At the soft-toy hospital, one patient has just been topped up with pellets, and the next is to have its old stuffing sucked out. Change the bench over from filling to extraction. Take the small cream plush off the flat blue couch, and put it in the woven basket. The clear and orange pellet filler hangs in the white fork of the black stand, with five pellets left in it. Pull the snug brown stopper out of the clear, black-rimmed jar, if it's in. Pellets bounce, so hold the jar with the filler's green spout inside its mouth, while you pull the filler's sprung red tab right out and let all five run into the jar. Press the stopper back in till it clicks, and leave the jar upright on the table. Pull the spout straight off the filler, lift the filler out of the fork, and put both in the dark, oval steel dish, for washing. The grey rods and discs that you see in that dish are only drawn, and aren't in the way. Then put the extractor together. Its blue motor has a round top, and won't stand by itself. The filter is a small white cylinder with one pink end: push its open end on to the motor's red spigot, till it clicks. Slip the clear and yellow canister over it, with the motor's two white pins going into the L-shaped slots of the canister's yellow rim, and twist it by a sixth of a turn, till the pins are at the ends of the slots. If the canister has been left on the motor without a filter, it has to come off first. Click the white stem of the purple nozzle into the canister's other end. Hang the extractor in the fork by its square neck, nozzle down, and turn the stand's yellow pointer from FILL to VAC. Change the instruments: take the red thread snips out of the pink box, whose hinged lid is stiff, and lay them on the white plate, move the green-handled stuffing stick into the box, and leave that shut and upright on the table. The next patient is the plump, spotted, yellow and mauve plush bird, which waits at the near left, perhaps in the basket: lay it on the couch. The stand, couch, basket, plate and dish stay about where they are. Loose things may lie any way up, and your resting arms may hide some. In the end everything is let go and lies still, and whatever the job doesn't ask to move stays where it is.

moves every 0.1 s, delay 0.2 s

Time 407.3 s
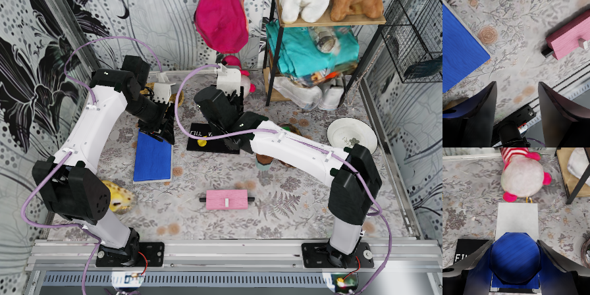C560 R503657381506531595600501493042 L459667354542590513584467457041

R499505499
R499505499
R499503498
R500502498
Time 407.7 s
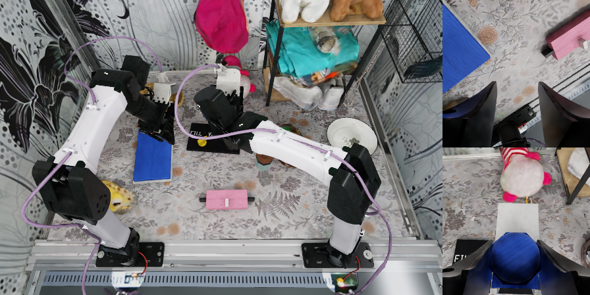C560 R503658382506531595600501493042 L459667354542590513584467457041

R500502498
R500502498
R500502498
R500502498
R499502498
R500503498
R500502498
R500502498
R500502498
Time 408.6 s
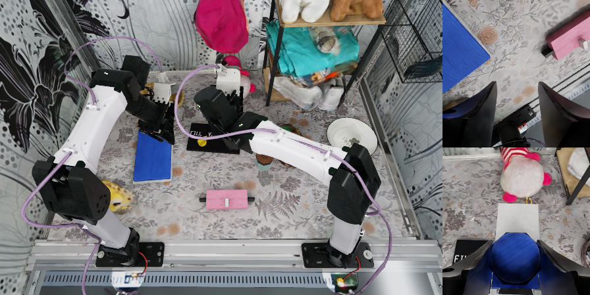C560 R503658382506531595600501493042 L459667354542590513584467457041

R500502498
R500501499500500500533
R500499499500500500533
R500500499500500500532
hold
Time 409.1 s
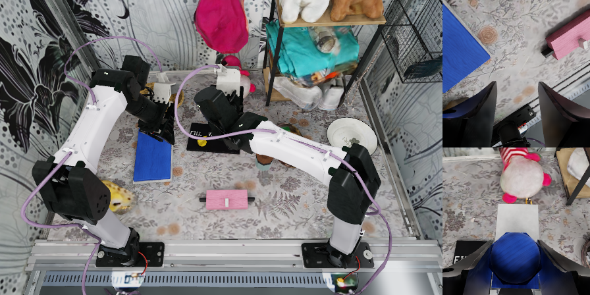C560 R503657382507531595600501493056 L459667354542590513584467457041

R501501498
R501502498
R501496484
R500490470
